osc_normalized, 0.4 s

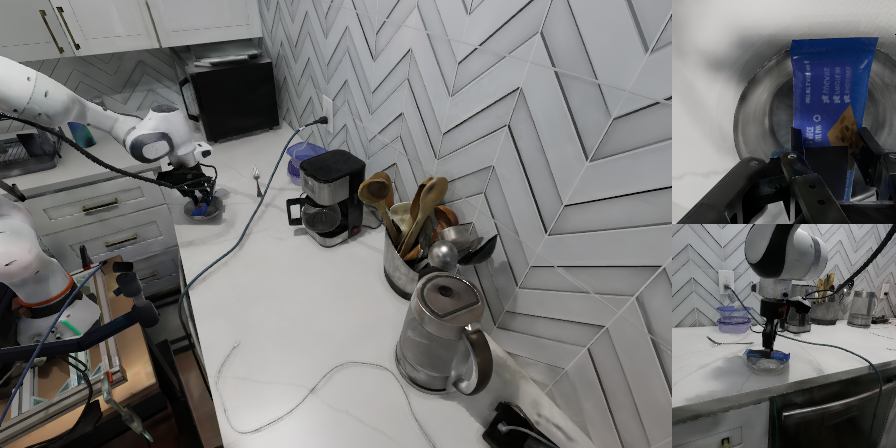R 465 106 45, 4 4 -100, -80 60 -1, 35. Camera 332 -927 745, 42 63 -65, 83 -56 0

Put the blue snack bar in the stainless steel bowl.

[-0.001, 0.003, -0.003, 0.003, -0.003, -0.002, -0.44]
